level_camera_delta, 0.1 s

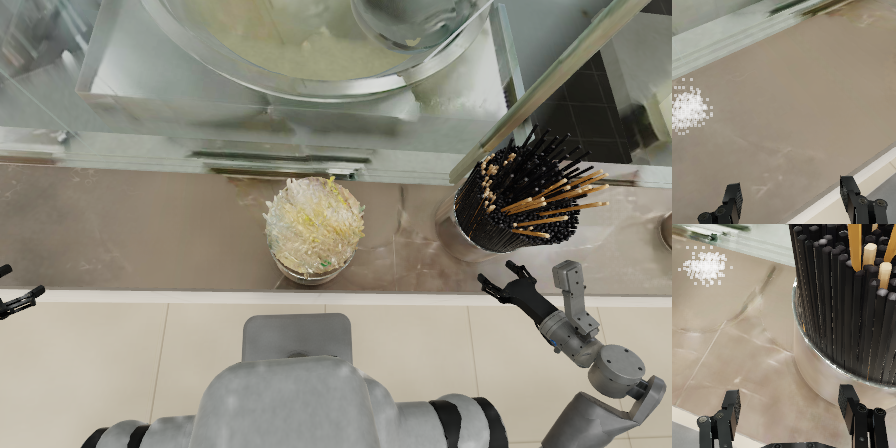R 438 679 123, -33 58 75, 92 1 40, 72. L -529 683 88, 40 58 71, 88 -1 -48, 72. Camera 875, 11 94 31, 99 -11 0

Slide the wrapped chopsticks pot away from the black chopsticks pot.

R496502501502497498500
